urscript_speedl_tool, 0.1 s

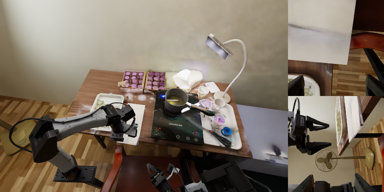R 25 761 153, -60 7 80, 8 100 -3, 45. L -136 754 324, 2 100 8, -9 8 -99, 71. Camera 847, 0 78 62, 100 0 0

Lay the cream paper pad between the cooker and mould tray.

speedl(in_tool([-0.002, -0.004, 0.002, 0.04, 0.00, 0.03]), a=5) # right
rq_move(136) # right
speedl(in_tool([0.040, 0.008, 0.040, -0.01, -0.02, 0.09]), a=5) # left
rq_move(72) # left
